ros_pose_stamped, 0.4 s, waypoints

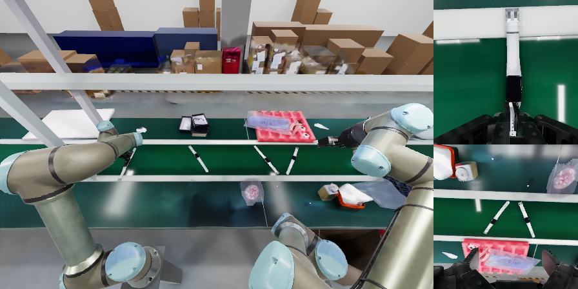R 374 -436 420, 48 -1 -88, -1 100 -2, 88. L 591 650 28, 0 0 -100, 5 100 0, 6. Camera -83 50 940, 66 -1 -75, -1 -100 1
right_pose: {position: {x: 0.3738, y: -0.4361, z: 0.4198}, orientation: {x: -0.009, y: 0.968, z: -0.008, w: 0.250}}
right_gripper: {position: 0.0876}
left_pose: {position: {x: 0.5915, y: 0.6501, z: 0.0276}, orientation: {x: 0.025, y: 1.000, z: 0.001, w: 0.002}}
left_gripper: {position: 0.0064}

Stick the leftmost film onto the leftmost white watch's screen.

left_pose: {position: {x: 0.5912, y: 0.6501, z: 0.0214}, orientation: {x: 0.024, y: 1.000, z: 0.001, w: 0.002}}
left_gripper: {position: 0.0005}
